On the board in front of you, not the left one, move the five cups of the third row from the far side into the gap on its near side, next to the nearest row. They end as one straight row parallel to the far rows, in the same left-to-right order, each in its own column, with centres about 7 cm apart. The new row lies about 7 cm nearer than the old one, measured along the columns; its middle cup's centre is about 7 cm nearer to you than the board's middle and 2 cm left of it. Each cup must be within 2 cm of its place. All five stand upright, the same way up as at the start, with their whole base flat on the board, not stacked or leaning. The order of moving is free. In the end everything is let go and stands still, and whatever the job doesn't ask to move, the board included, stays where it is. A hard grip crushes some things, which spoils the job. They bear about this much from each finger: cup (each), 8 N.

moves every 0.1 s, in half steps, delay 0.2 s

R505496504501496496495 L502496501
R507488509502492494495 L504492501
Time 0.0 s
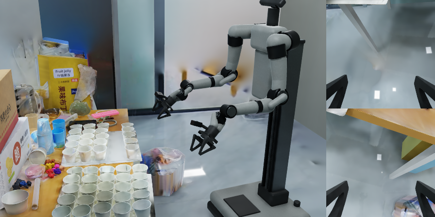C520 R487694761427566486464480591089e600639793 L535689627436564458465524591088e641639681

R515480512502486488500 L508486503
R522482517502482482500 L511486504
R526478522503476480500 L518488504
R529472526506474479500 L518484504e516510514
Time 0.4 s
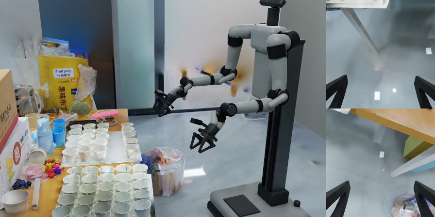C520 R489691762432571481457482589085e599638798 L535686628435564458465524591088e641639681

R529466530508472479500 L519482505e515512516
R528464527506472479500 L518480502
R529470530506472477500 L518480504
R529470530506474479500 L518480502
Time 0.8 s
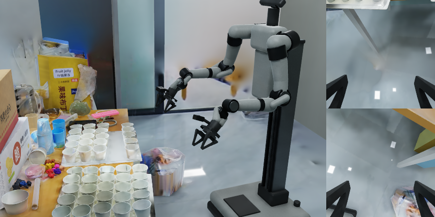C520 R496687767448581472439488579085e597632810 L538682629435564458465524591088e644640682

R528472527505476481500 L519484501
R524478526506480483500 L517488500
R521484518505484487500 L513492500
R516486514503488491500 L511492500
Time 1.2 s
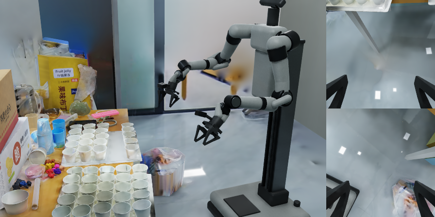C520 R502682772466588467425496566085e593622821 L540678630436564458465524590088e647641683

R508490507502492494500 L509496499
R502494501 L507502498
R501496496 L505504498
L505502498
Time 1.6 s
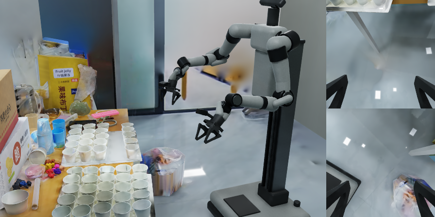C520 R504681775474590467421499561085e591617825 L541676630436564458465525590088e648641683

L504502500
L505502498
L504502500
hold
hold
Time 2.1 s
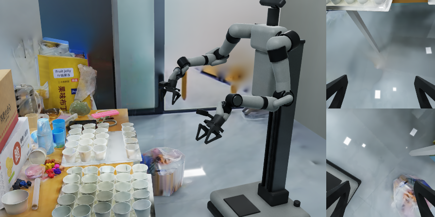C520 R504681774474591466420499561085e591617825 L542676630436564458465524590088e648641683

B505501500
B510503500
B514504500
B517505500
B518505500
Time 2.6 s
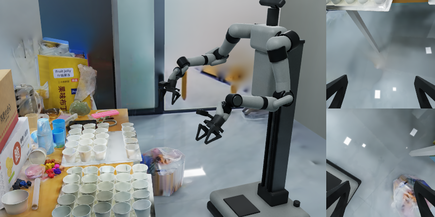C520 R503680774474591466420500560085e590617825 L541677630436564458465524590088e648641682

B518505500
B518506500
B518506500
B518506500
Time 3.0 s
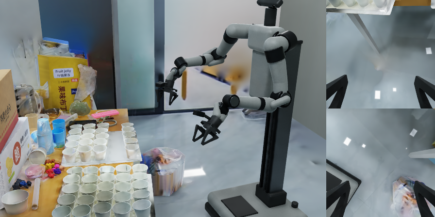C520 R499680771474591466420500560085e586617822 L537676627436564458465524590088e644641680

B519506500
B519505500
B519505500
B518505500
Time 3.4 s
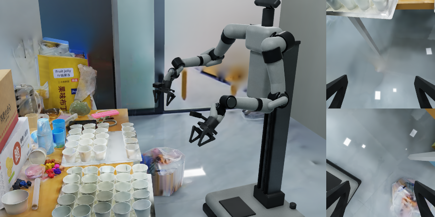C520 R495680768474591466420500560085e582617819 L533676624436564458465524590088e640641677

B518506500
B518506500
B518506500
B518506500
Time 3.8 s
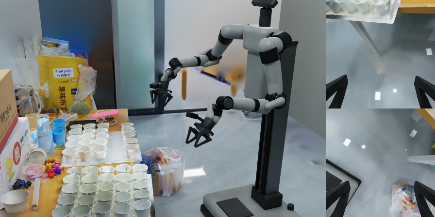C520 R491680765474591466420500560085e578617816 L529676621436564458465524590088e635641674

B518505500
B518505500
B518505500
B518506500
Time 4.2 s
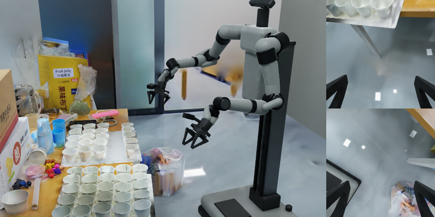C520 R487680762474591466420500560085e574617813 L525676618436564458465524590088e631641671

B518506500
B518506500
B519505500
B519505500
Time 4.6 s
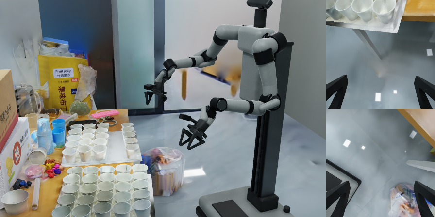C520 R483680759474591466420500560085e570617810 L521676615436564458465524590088e627641668

B519505500
B518506500
B518506500
B518506500
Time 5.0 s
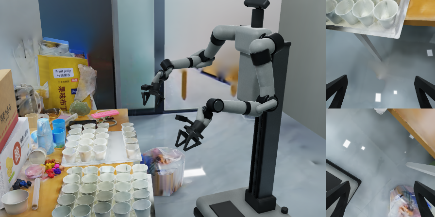C520 R479680757474591466420500560085e566617808 L517676612436564458465524590088e623641665

B518506500
B518505500
B518505500
B518505500
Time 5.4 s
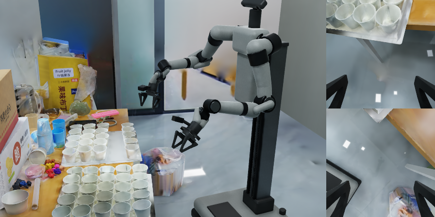C520 R475680754474591466420500560085e562617805 L513676609436564458465524590088e619641662

B518506500
B518506500
B518506500
B519505500
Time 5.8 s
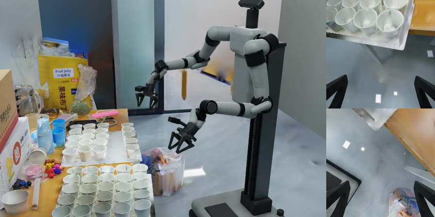C520 R471680751474591466420500560085e558617802 L509676607436564458465524590088e616641660

B519505500
B519505500
B518506500
B518506500
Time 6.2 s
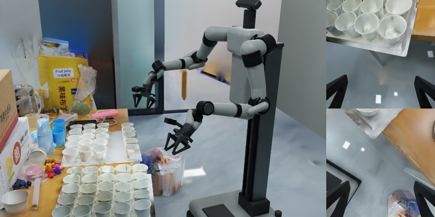C520 R467680748474591466420500560085e554617799 L505676604436564458465524590088e612641657

B518506500
B518506500
B518505500
B518505500
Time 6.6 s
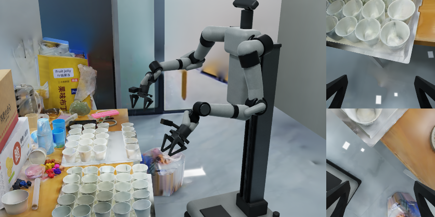C520 R463680745474591466420500560085e550617796 L501676601436564458465524590088e607641654

B518505500
B518506500
B518506500
B518506500
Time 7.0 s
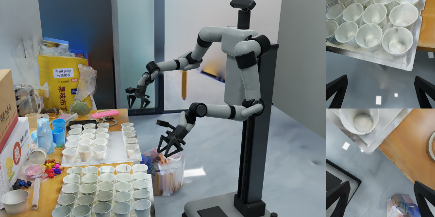C520 R459680742474591466420500560085e546617793 L497676598436564458465524590088e603641651

B518506500
B519505500
B519505500
B519505500
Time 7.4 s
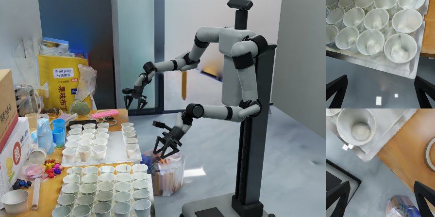C520 R455680739474591466420500560085e541617790 L492676595436564458465524590088e599641648

B518505500
B518506500
B518506500
B518506500
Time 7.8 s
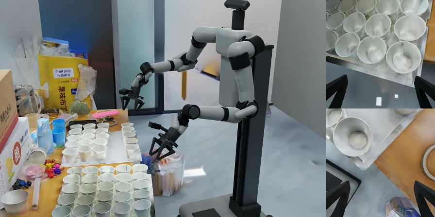C520 R451680737474591466420500560085e537617788 L489676592436564458465524590088e595641645

B518506500
B518505500
B518505500
B518505500
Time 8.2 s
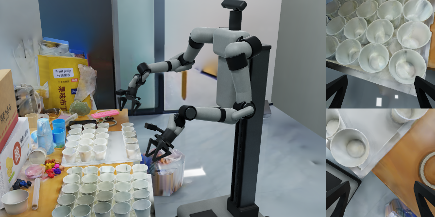C520 R446680733474591466420500560085e533617784 L484676589436564458465524590088e591641642

B518506500
B518506500
B519506500
B519506500
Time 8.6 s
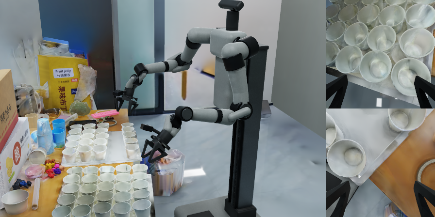C520 R442680730474591466420500560085e529617781 L480676586436564458465524590088e587641639

B519505500
B518505500
B518505500
B518506500
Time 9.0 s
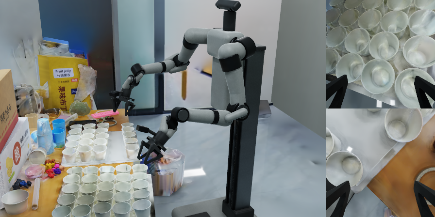C520 R439680728474591466420500560085e525617779 L476676583436564458465524590088e583641636

B518506500
B518506500
B518506500
B518505500
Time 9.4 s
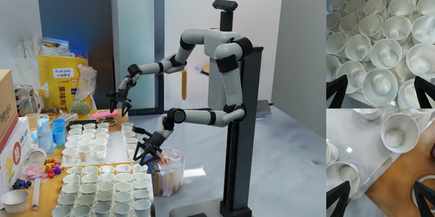C520 R434680725474591466420500560085e521617776 L472676580436564458465524590088e578641633

B518505500
B518505500
B518506500
B518506500
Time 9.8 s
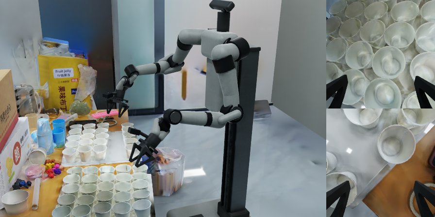C520 R430680722474591466420500560085e517617773 L468676577436564458465524590088e574641630

B518506500
B519506500
B519505500
B519505500
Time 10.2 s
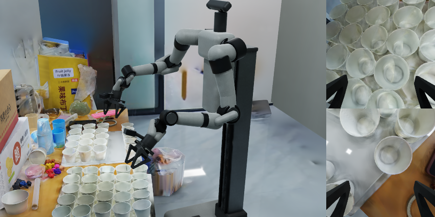C520 R426680719474591466420500560085e513617770 L464676574436564458465524590088e570641627

B518505500
B513504500
B508503500
hold
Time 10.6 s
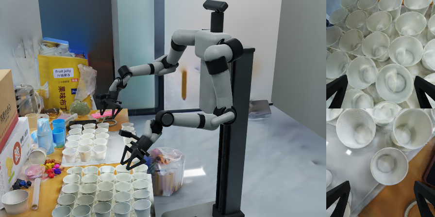C520 R422680716474591466420500560085e509617767 L460676572436564458465524590088e566641625

hold
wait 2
R493508506
R490514511
R489530513
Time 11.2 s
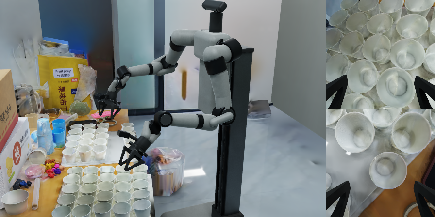C520 R421680715474591466420500560085e507617766 L458676571436564458465524590088e565641624

R490544509
R492550493499500497500
R488546481
R482526474
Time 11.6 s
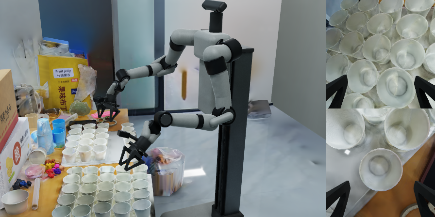C520 R419687718474591467421500561085e507617764 L458676571436564458465524590088e565641624

R479510475
R485502484499500504486
R491500490499500502486
R495502496500500500487
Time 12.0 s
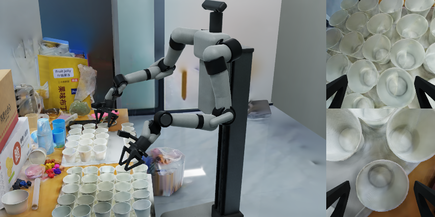C520 R416692714475591467421501561081e504619759 L458676571436564458465524590088e565641624

R496502500500500500495
hold
R500504500
R500504500
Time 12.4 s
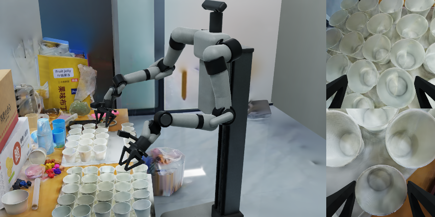C520 R416691713475591466421501561067e504619759 L458676571436564458465524590088e565641624

R506494502
R512482502
R530478498
R544482508
R557496508
R559506507
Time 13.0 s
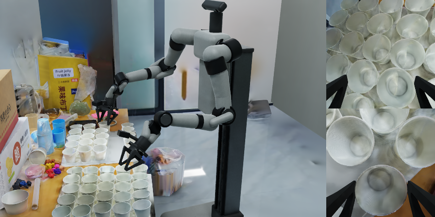C520 R419688711475590465420501560067e506620761 L458676571436564458465524590088e565641624

R550510508
R538508508
R518502509
R506500507
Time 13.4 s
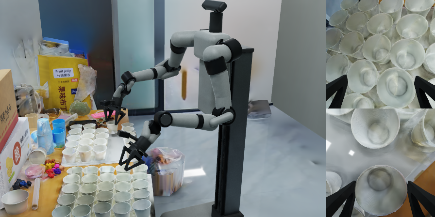C520 R429687711475590465420502560067e512622765 L458676571436564458465524590088e565641624

R499500508
R499498508
R499498508
R500498506
hold
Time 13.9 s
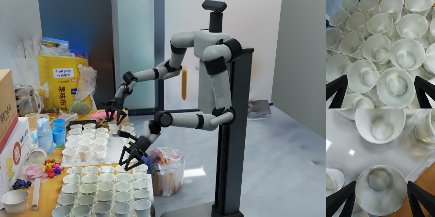C520 R431688711475590465420502560067e514622766 L458676571436564458465524590088e565641624

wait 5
R499512502
R497522501
R498522499
R501520498
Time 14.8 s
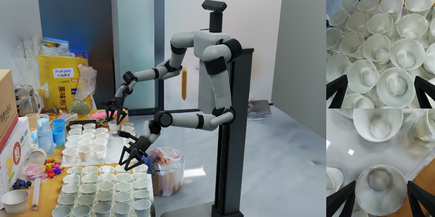C520 R431688712475591466421501561067e514622766 L458676571436564458465524590088e565641624

R499510491499498502518
R500508494499498502518
R500504494497498501511
R500504496
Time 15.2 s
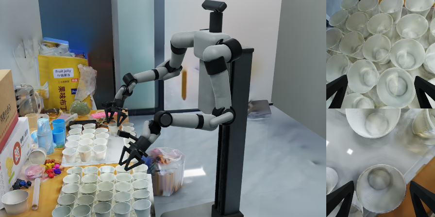C520 R430690713474591467421500561078e514622766 L458676571436564458465524590088e565641624

R501504496
R502504494
R499504497
R498488493
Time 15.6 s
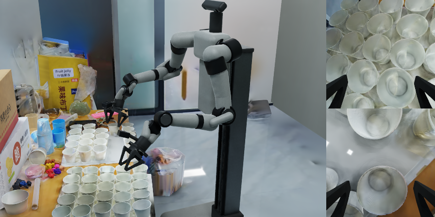C520 R430691712474590466420500561084e514622766 L458676571436564458465524590088e565641624

R495472490
R483462472
R469454452
R461468437
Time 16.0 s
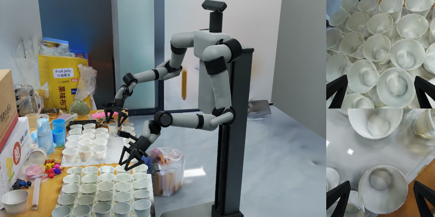C520 R430689712475591467421500561084e513622765 L458676571436564458465524590088e565641624

R459488438
R468496448
R473492458
R483494481
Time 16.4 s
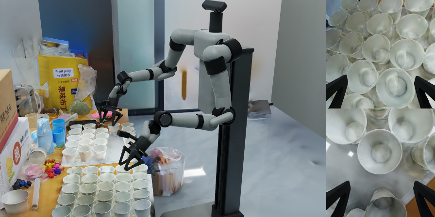C520 R423685700475590465420501560084e506622758 L458676571436564458465524590088e565641624

R494498493
hold
hold
hold
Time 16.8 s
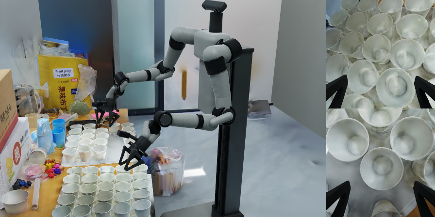C520 R421684696474590465420501560084e503622754 L458676571436564458465524590088e565641624

hold
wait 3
R500510500
R499520497
R493530489502500501500
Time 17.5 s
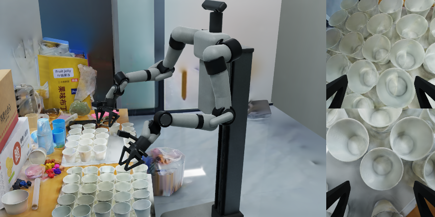C520 R421684697474590465420501561084e503622754 L458676571436564458465524590088e565641624

R487532478
R482520472
R480506473
R483498481497500503487
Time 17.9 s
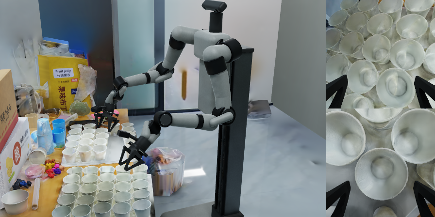C520 R420691695475591468421500561084e502623750 L458676571436564458465524590088e565641624

R490496488497500501487
R496498494499500502487
R495496496499498502494
R497498497
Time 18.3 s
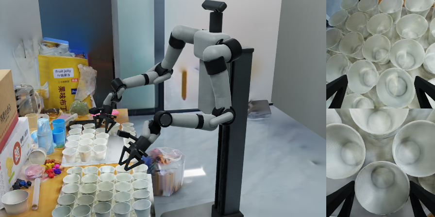C520 R418692692475591467421500561069e500623747 L458676571436564458465524590088e565641624

R497496497
hold
hold
R506488500
R513478505
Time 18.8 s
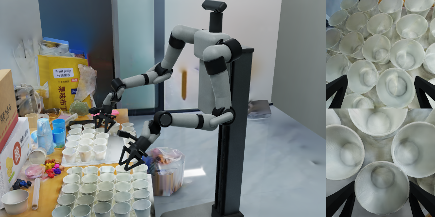C520 R417692692474591467421500561067e500623747 L458676571436564458465524590088e565641624

R533476510
R551486519
R563500521
R566508518
